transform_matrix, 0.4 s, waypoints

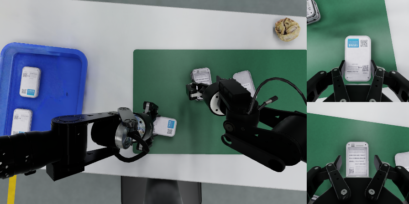R 389 -123 58, 43 7 -90, 18 -98 1, 75. L 240 27 42, -4 -34 -94, -99 12 0, 59. Camera 307 31 695, 1 1 -100, 4 -100 -1
right matrix: 0.887 0.177 0.426 0.389 0.163 -0.984 0.068 -0.123 0.432 0.009 -0.902 0.058; gripper: 0.075
left matrix: -0.118 -0.992 -0.042 0.240 -0.931 0.125 -0.344 0.027 0.346 -0.001 -0.938 0.042; gripper: 0.059

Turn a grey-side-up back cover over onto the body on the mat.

right matrix: 0.890 0.178 0.419 0.389 0.163 -0.984 0.073 -0.123 0.425 0.004 -0.905 0.034; gripper: 0.076
left matrix: -0.110 -0.993 -0.044 0.240 -0.932 0.119 -0.341 0.025 0.344 0.003 -0.939 0.028; gripper: 0.053
